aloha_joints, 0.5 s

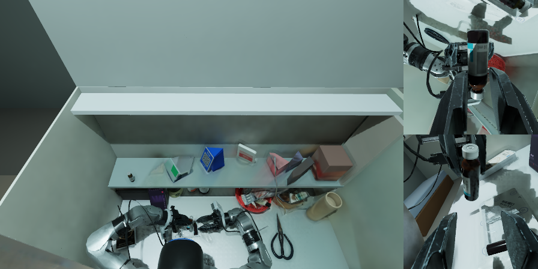R joints -31 -41 21 4 51 33 77, 227 -37 83, -18 98 -6, 85 12 -51, 39. L joints -89 76 -76 -23 72 -40 18, 231 7 119, 5 -82 -57, 85 34 -40, 17. Camera -44 -37 990, 65 -1 -76, -1 -100 1
[-1.562, 1.334, -1.327, -0.410, 1.264, -0.700, 0.317, 0.21, -0.533, -0.717, 0.364, 0.071, 0.896, 0.570, 1.341, 0.47]

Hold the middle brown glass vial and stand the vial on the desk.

[-1.562, 1.334, -1.327, -0.410, 1.264, -0.700, 0.317, 0.04, -0.558, -0.731, 0.405, 0.068, 0.930, 0.540, 1.326, 0.46]
